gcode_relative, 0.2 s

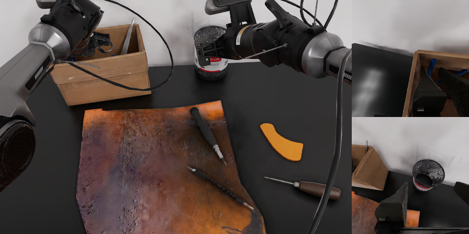R 580 -80 123, 73 22 -65, 29 -96 0, 99. L 597 247 108, 53 34 -78, 30 -93 -20, 31. Camera 40 30 575, 61 -1 -79, -4 -100 -2

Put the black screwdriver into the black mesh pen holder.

T1 G91 G1 X0.4 Y-0.4 Z-2.0 A0.0 B0.0 C0.0 S99.7
T2 G91 G1 X0.0 Y0.0 Z0.0 A0.0 B0.0 C0.0 S31.7
